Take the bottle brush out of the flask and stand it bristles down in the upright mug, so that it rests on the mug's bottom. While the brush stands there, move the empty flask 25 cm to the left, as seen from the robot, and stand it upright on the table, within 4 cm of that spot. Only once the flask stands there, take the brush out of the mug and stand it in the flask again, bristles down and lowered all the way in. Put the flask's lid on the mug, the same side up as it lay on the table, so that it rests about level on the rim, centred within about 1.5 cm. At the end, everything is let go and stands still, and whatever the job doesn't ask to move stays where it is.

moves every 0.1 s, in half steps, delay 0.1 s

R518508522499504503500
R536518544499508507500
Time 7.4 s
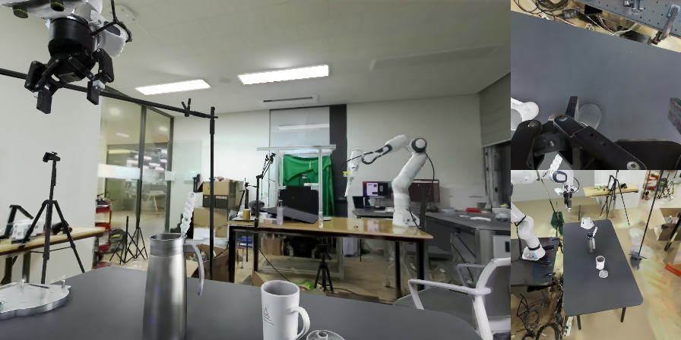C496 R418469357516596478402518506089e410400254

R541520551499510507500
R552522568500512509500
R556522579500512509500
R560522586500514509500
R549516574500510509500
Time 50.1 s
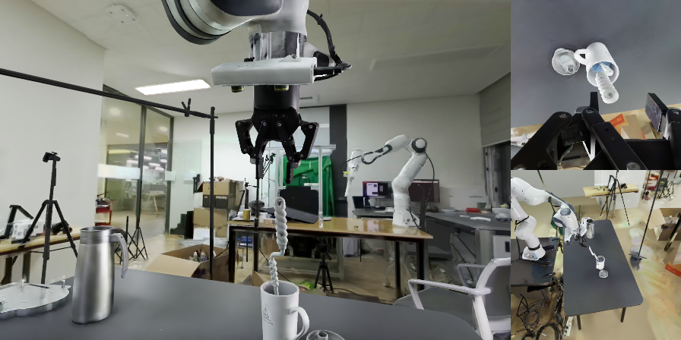C496 R509498360501594534408487537052e425399261

R517506498504500495500
R512506496
R505506497
hold
hold
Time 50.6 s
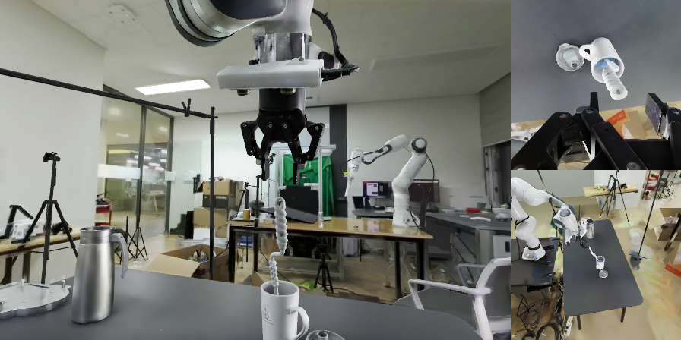C496 R512498360503593536408488537052e426399262

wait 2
R497520517495502494500
R496538536487504488500
R495538534488504490500
R496548536487506493500
R502548530491506496500
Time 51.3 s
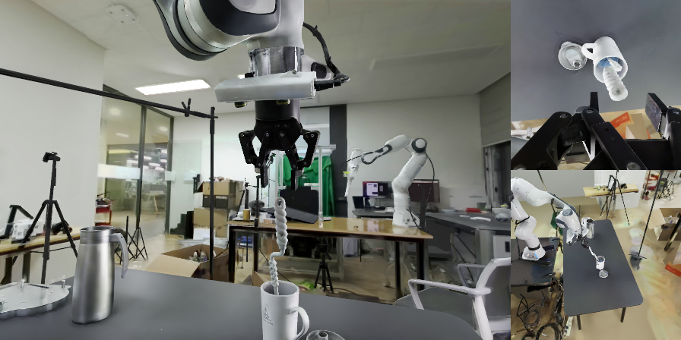C496 R511502364506594533407493537052e427400265

R508546525493506495500
R506536521493506495500
R506530520494506496500
R503524519496506497500
R502518517
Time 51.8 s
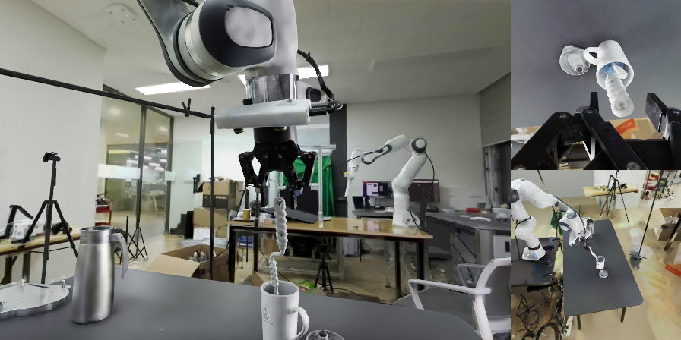C496 R512510367509595530408496538052e430401271

R502516517
R501516515
R499516516
R497516517
R497510517
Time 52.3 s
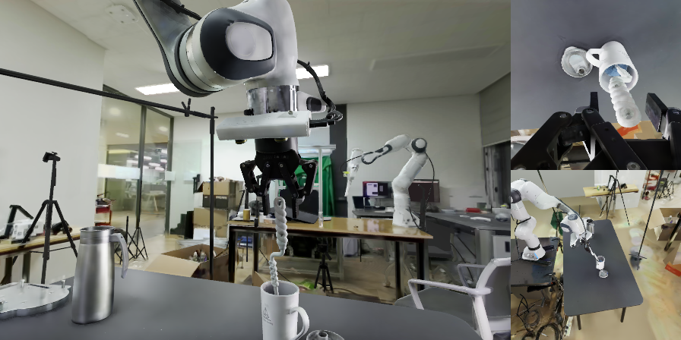C496 R513514368510595530408497539052e432401274

R495504516
R497500515
R496496513
R496496513
R496496513
R496496513
R496496513
R496496513
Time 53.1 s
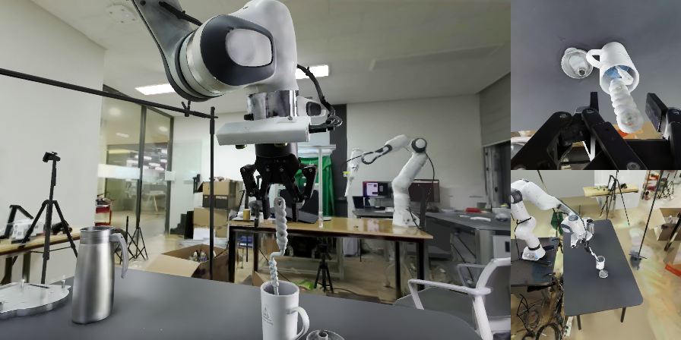C496 R513515368510595529408498539052e432401275

R498496510
R500498504
hold
hold
hold
R500500500498500501460
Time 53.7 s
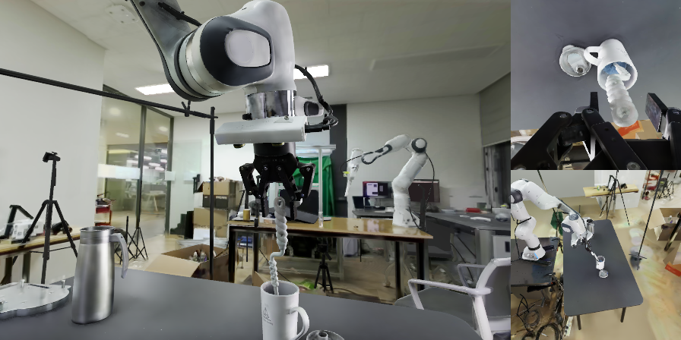C496 R512515370510595530408497540052e432401276

R500500500498500501460
R500502500498500501460
R500502500498500501461
R499502498498500501472
R499500498498500501477
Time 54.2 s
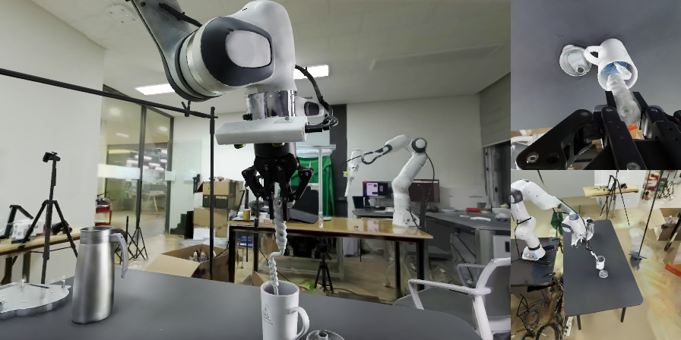C496 R513515370510595530408497540023e432402276

R499500498498500501478
R499500498498500501478
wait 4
R504482512493498504490
R508462525485498505490
R514442540479500508490
R518432549477500507490
R522430552477500507490
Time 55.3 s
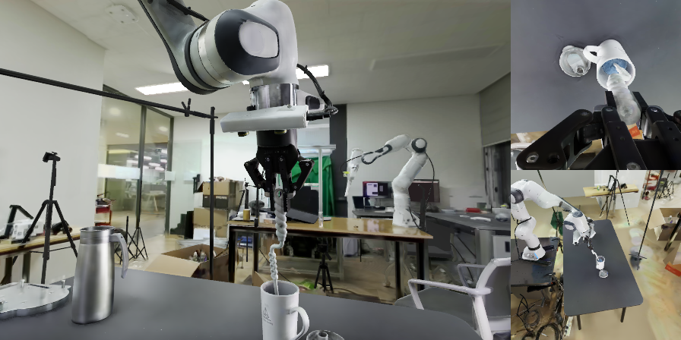C496 R513510373507597524409497540023e433402278

R525432553475500508490
R525436553475500508490
R527436553475500508490
R527428553474500506490
R526418552474500506490
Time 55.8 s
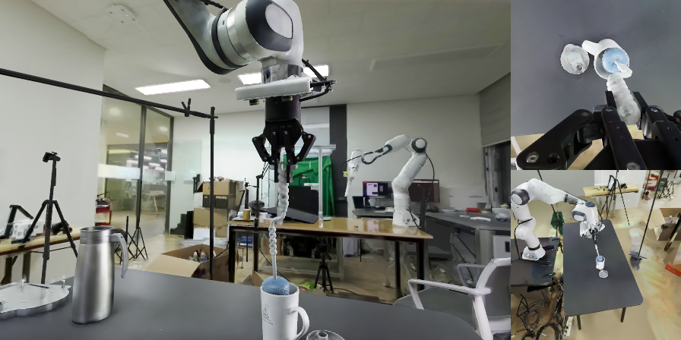C496 R515496382502599510409498541023e437405286

R522394543480500506490
R518374531487500502490
R486372525492500502490
R455376521
R427408524
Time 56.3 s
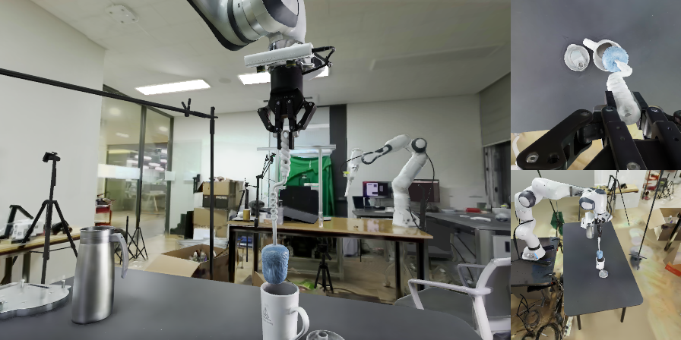C496 R516476388499600502409499541023e441409294

R413438524
R406460519
R433476505
R433478500
R428476499
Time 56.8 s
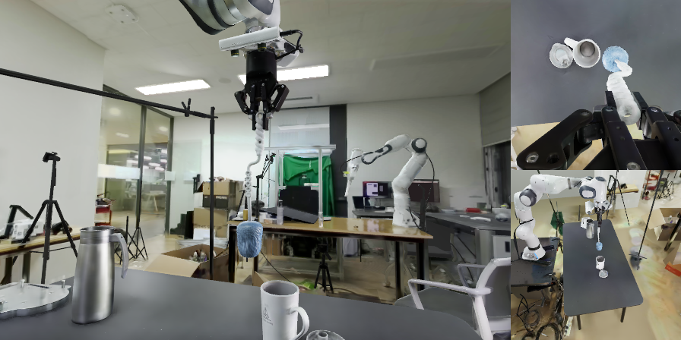C496 R502466395499600501409499541023e437408294

R414474499
R430478495
R425478493
R420478493
R410478494
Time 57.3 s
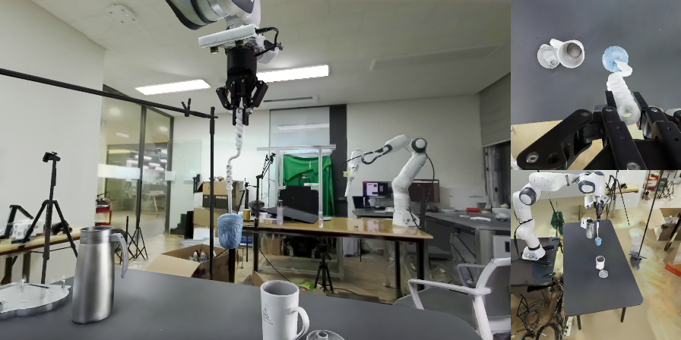C496 R490462399499600501409499541023e434407293

R430482491
R426482491
R424482492
R412478495
R433484492
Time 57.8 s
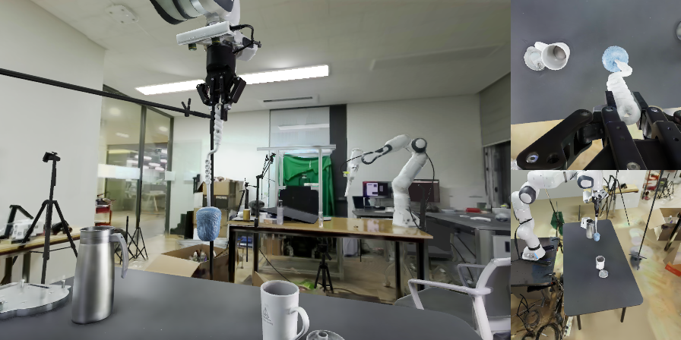C496 R476459402499600501409499541023e431406292

R429482493
R428480494
R416476498
R434480493
R431476497
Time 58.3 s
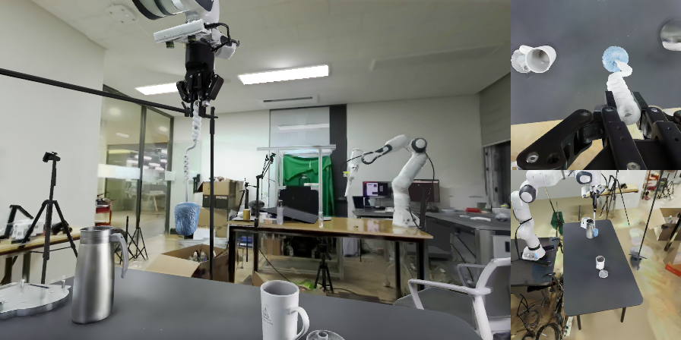C496 R461456405499600501409499541023e428405291

R430474500
R420470505
R437476500
R435474504
R431474506
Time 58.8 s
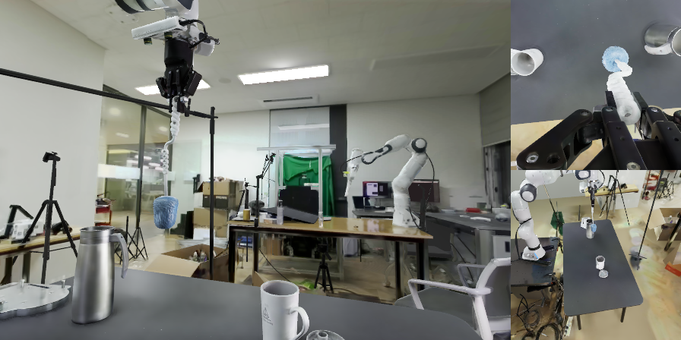C496 R448453407499600501409499541023e425405291

R421472509
R441478508
R437480512
R434484516
R421484520
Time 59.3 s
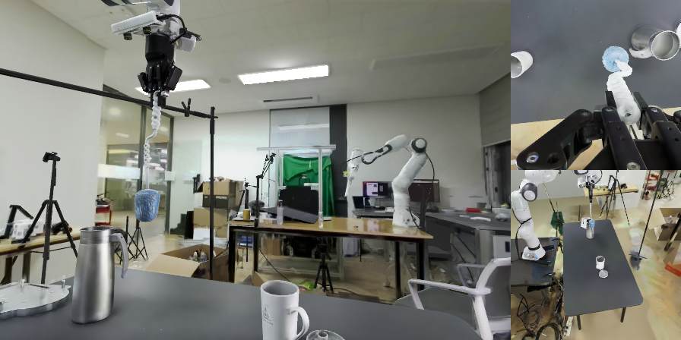C496 R435449408499600501409499541023e423405292

R439488517
R436492519
R431494519
R420496523
R438496516
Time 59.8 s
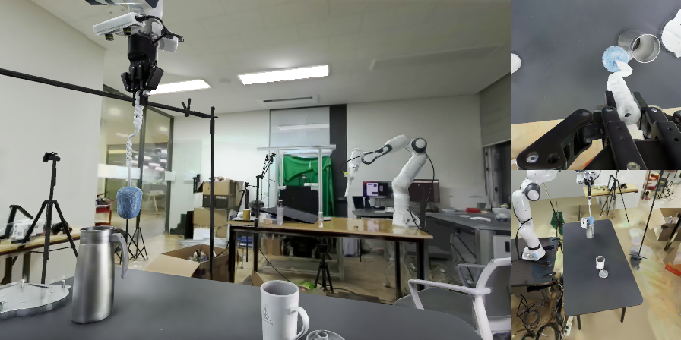C496 R421448412499600501409499541023e421407296

R435498517
R437500517
R435502517
R439502517
R447502516
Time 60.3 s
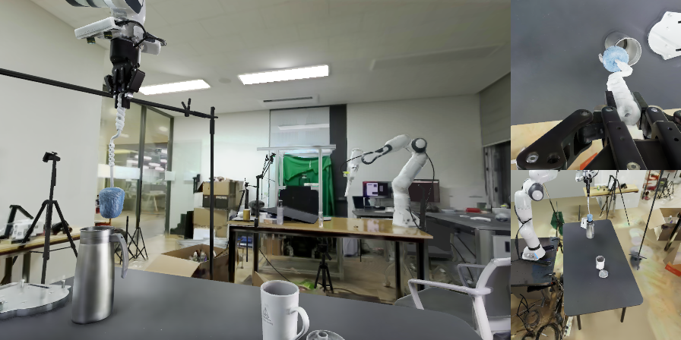C496 R408448415499600501409499541023e418409300

R457500513
R467498510
R472498507
R478496505
R479496504
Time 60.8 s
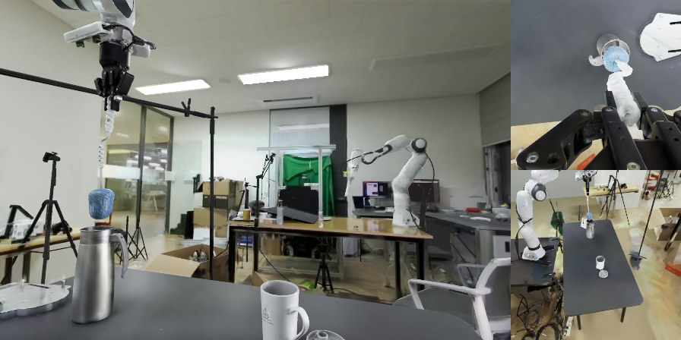C496 R400449417499600501409499542023e416411303

R479496504
R479498504
R484498504
R489498501
R494496501
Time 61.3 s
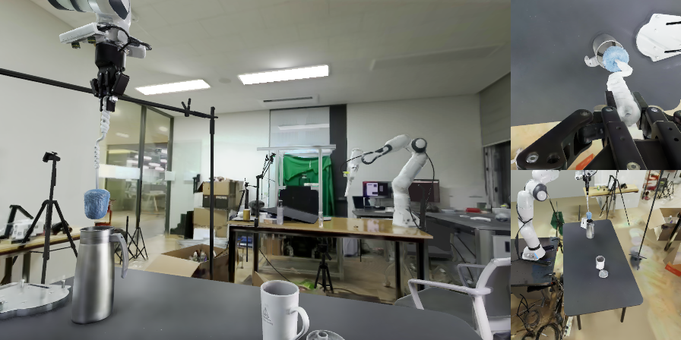C496 R397449418499600501409499542023e415412305

R497496499
R497496499
R496496497
R498496496
R498496496
R498496496
R498496496
R498496496
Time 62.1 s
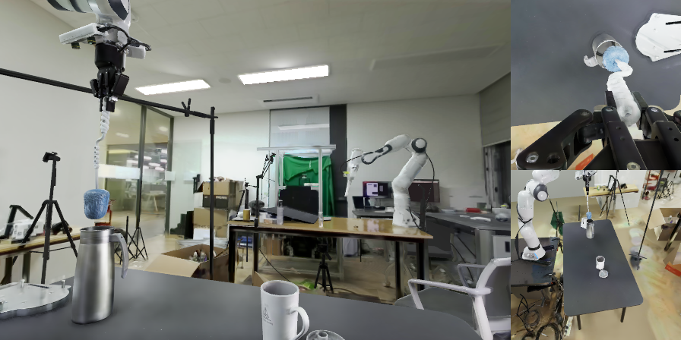C496 R396449419499600501409499542023e415412305

R496496497
R497498499
hold
hold
hold
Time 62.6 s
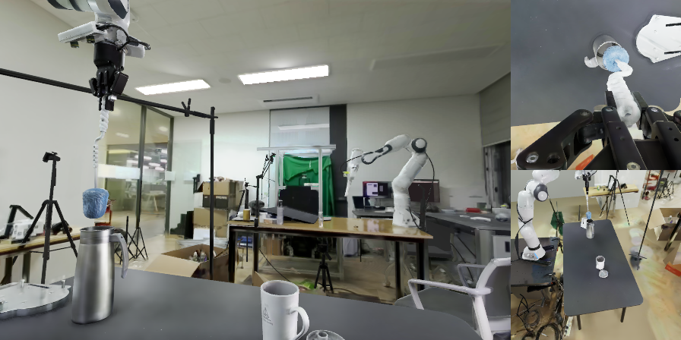C496 R396449418499600500409499541023e415413306

R505522509
R509542518
R507570519
R506590517
R504602512504500498490
R503606505503500496490
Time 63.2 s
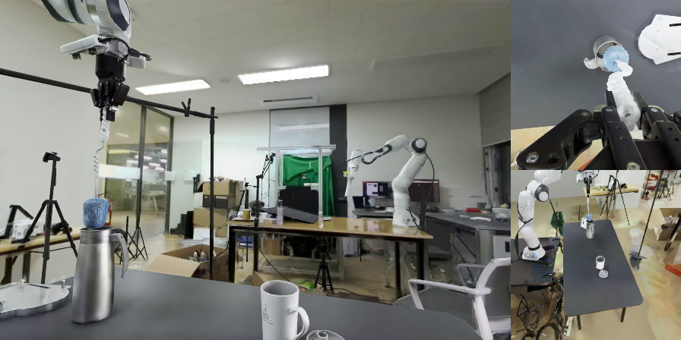C496 R396457421500600498409500541023e415414307

R504576500
R503574496
R500576496503500496490
R500562496
R497572495
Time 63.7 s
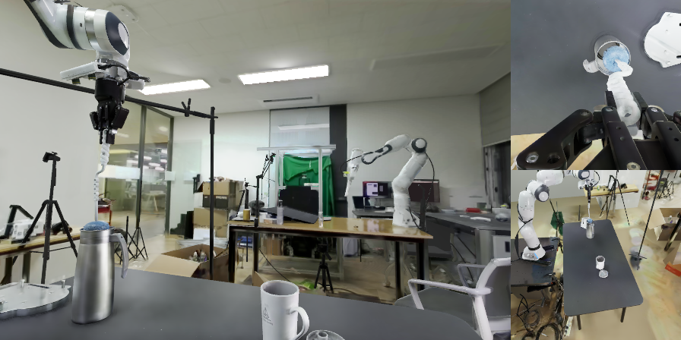C496 R395473422501600497409503540023e415414307

R495582498503502496490
R497568499
R496578502
R496584502503502496490
R498568501
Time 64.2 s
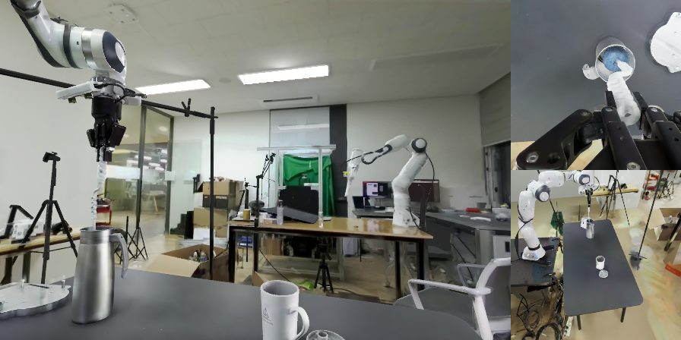C496 R394485422503600495409505541023e414414308

R496576502
R496578502503500496490
R498566501
R498564501
R498558501
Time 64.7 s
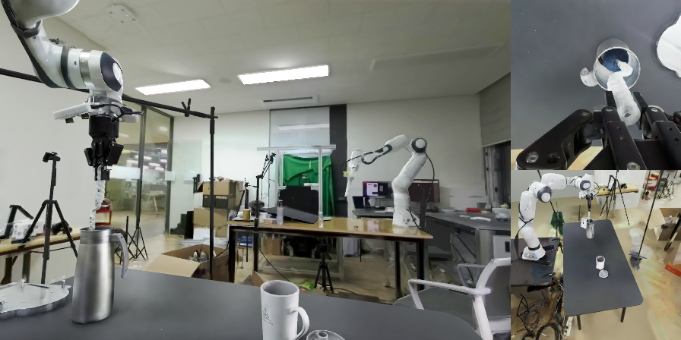C496 R393498423506600494409508540023e414416311

R500552500
R500546500504502498490
R502536499
R502530499
R502528499
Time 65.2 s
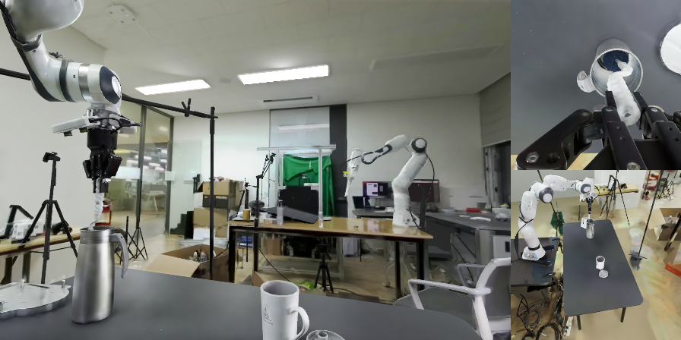C496 R392506424507600493409509540023e414418313

R504526498
R504526495
R504526495
R504522495
R504518495
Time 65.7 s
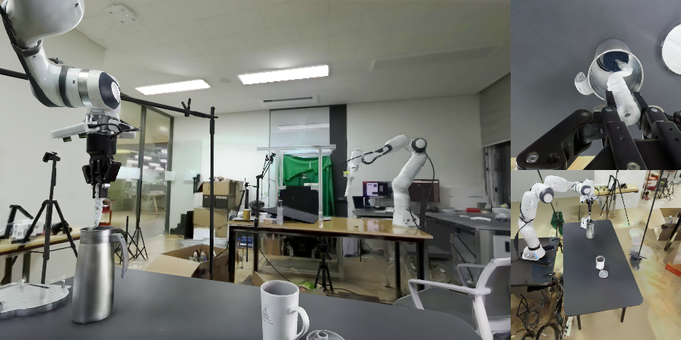C496 R392510424507600493409509540023e413419314

R505512497
R505508497
R505508497
R505508497
R505508497
R505508497
R505508497
R506506495
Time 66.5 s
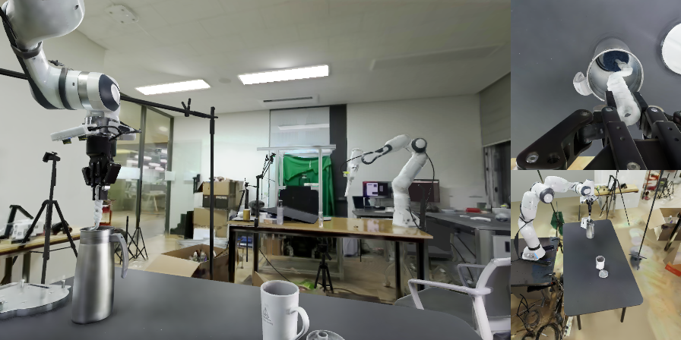C496 R392511424506600494409509540023e413419314

R507502492
R507496492
R506494490
R504494491
R504494494
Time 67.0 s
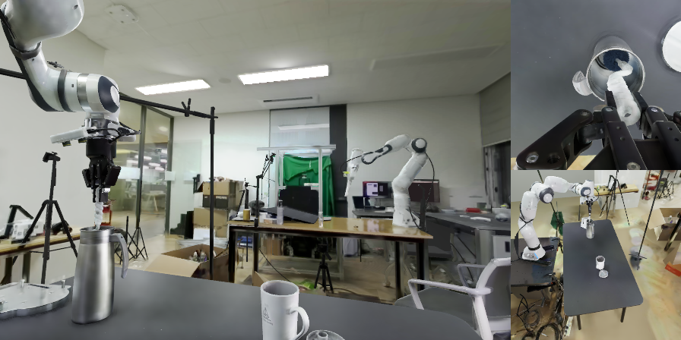C496 R392512424507600495409508541023e413419314

R504494494
R504494494
R504494494500500500530
R504494494500500500530
R504494494500500500530
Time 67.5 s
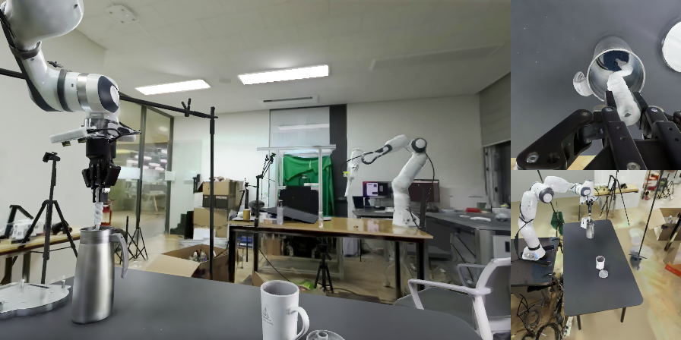C496 R392512424507600495409508541027e413418313

R503494496500500500520
R503494496500500500511
R503496496
R503496496
R503496496
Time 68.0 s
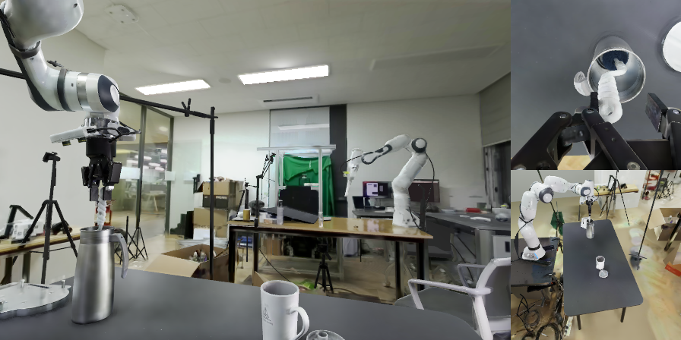C496 R392512424507600495409508541052e414418313

R503496496
R501496497
R500496496
R500496496
R500498496
R501462497
R501428497
R514388493
R528360488
R554388479
R577430474
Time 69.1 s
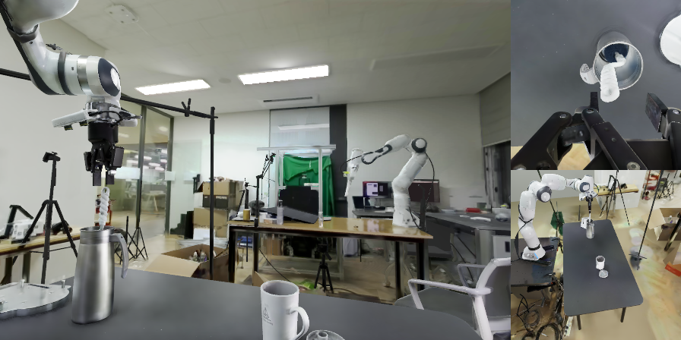C496 R395498424508600498410508542052e414415310

R591472472494496505500
R571498473494494505500
R567512468493494508500
R565516469495494507500
R571516468497494508500
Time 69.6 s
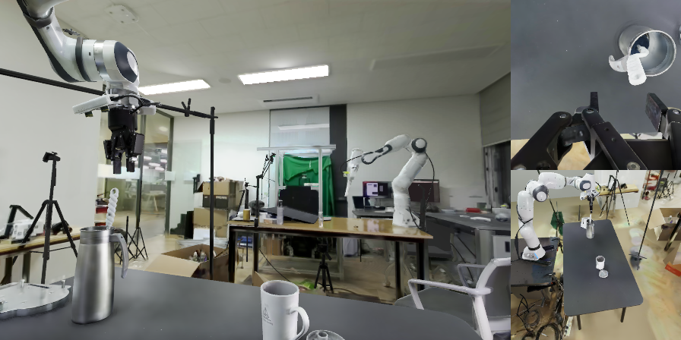C496 R410493421509600496410509543052e418412305

R557510475500494509500
R559514475500494509500
R562518473502494508500
R571526473502494508500
R555522476500494509500
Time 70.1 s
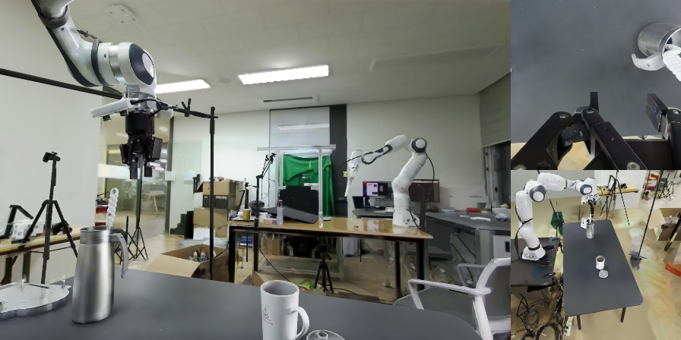C496 R424496417508600496410509544052e421410302

R557524475500494509500
R558524477502492508500
R567528477502492508500
R553522480501494506500
R555524481501494506500
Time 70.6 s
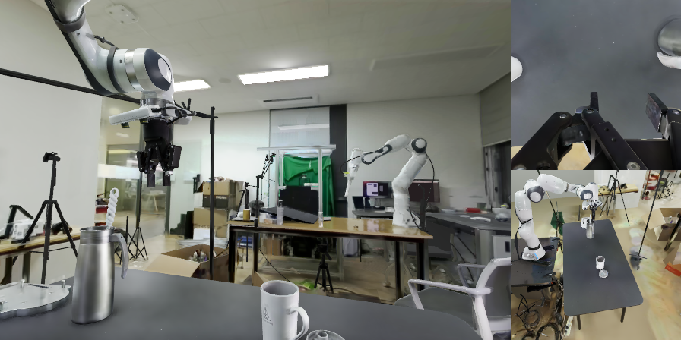C496 R438502414507600496410508543052e424409299

R558524482502494508500
R566528480502494508500
R554522484502494508500
R556524483502494508500
R559526483502494508500
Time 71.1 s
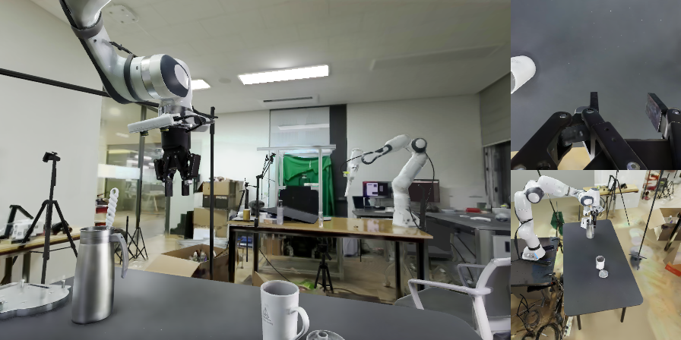C496 R451508410506600496410507543052e427409298

R568530483502494508500
R554524488502494508500
R558526491504494507500
R561530492504494507500
R570536491504494507500
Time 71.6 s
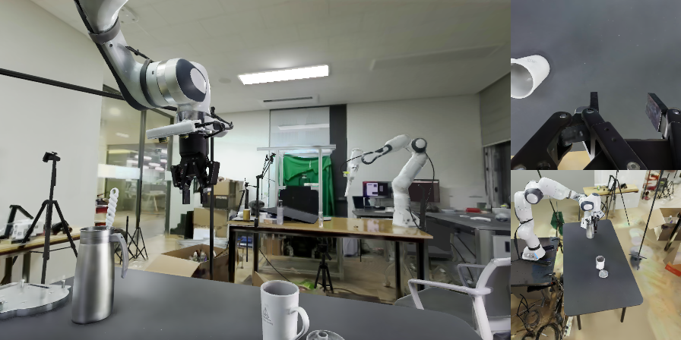C496 R464512406506600497410506543052e430409298

R556532496502494508500
R561534496502494508500
R564536499501494506500
R572540497501494506500
R558534500501494506500
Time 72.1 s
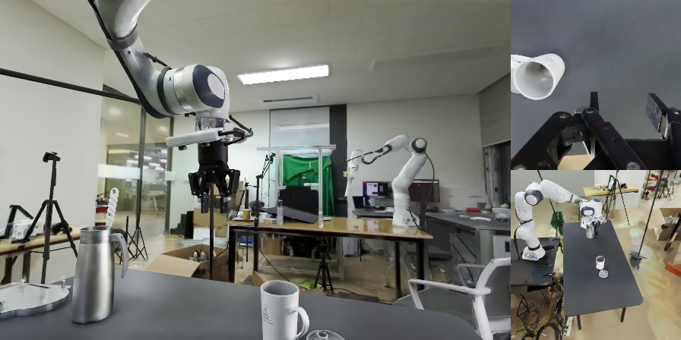C496 R477518402505600497410506543052e433410299

R561536500504494507500
R566536502504494507500
R576538499504494507500
R563532504504494507500
R567534504504494507500
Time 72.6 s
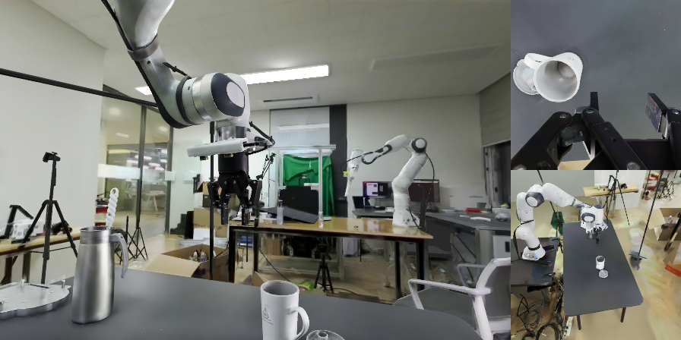C496 R490524398504600498410505543052e438412300

R571534507503494505500
R580538507503494505500
R566532511503494505500
R572534513504494507500
R576536513504494507500
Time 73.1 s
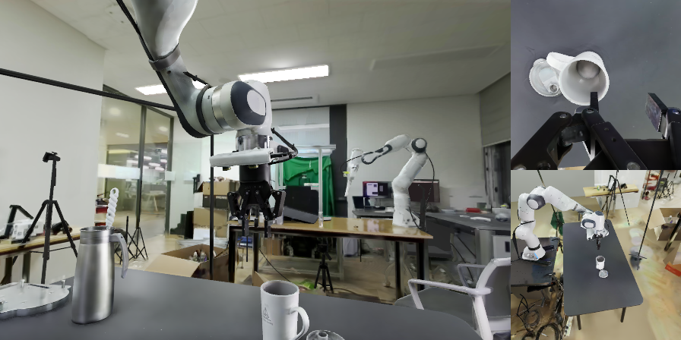C496 R503529394503600498410504543052e443414302

R586538510504494507500
R572534513503494505500
R575536511503494505500
R578540512503494505500
R586544510504494507500
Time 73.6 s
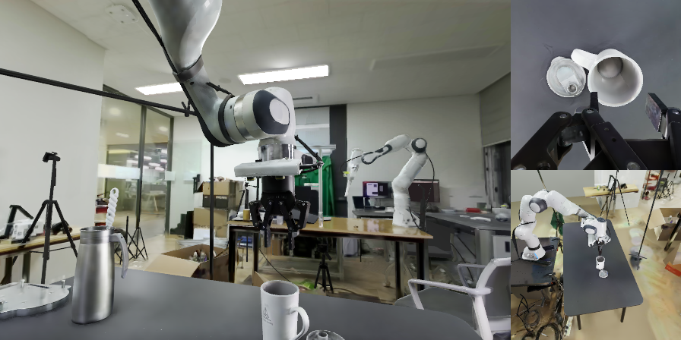C496 R515535391503600498410503543052e449419305

R572536513505496506500
R573544512505496504500
R573550512505494504500
R580556511505494504500
R568548515505494504500
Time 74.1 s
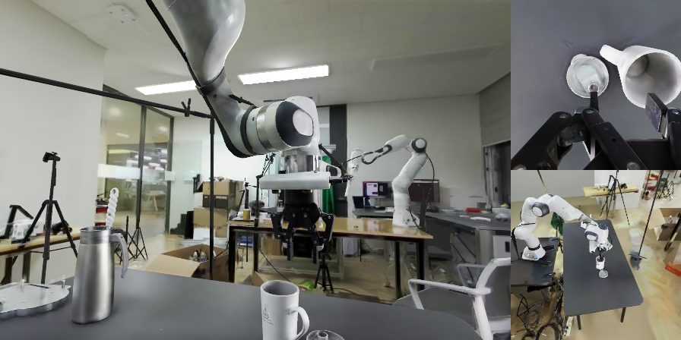C496 R528541388502600498410502543052e455424308

R570554514505494504500
R568558515505494504500
R566560516505494504500
R562560516505494504500
R556554517505494504500
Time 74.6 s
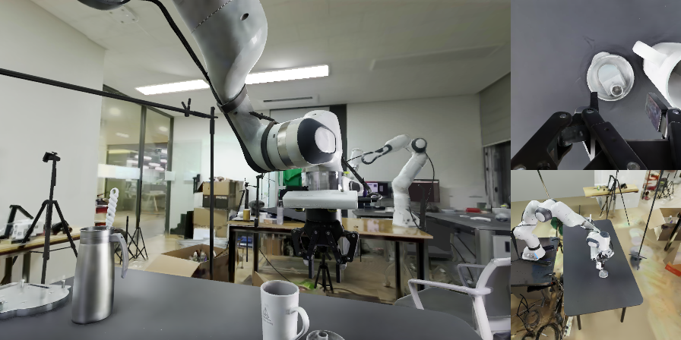C496 R539550385501600499410502543052e462431310

R547546517505494504500
R539538519505494504500
R532532519505496504500
R529528521505496504500
R524526521505494504500
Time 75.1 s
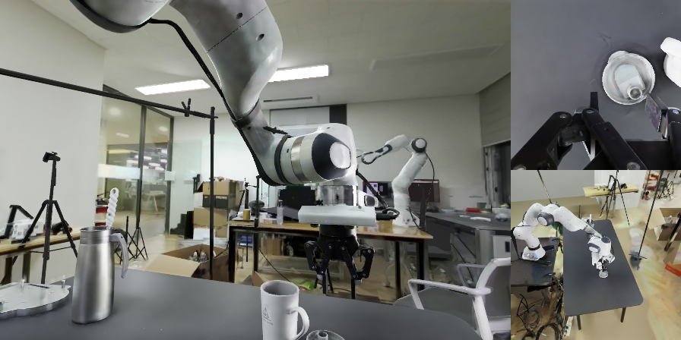C496 R545556384501600498410502543052e467437312

R523524520505494504500
R522524516505494504500
R522524516505494504500
R517520516505496504500
R514516518505496504500
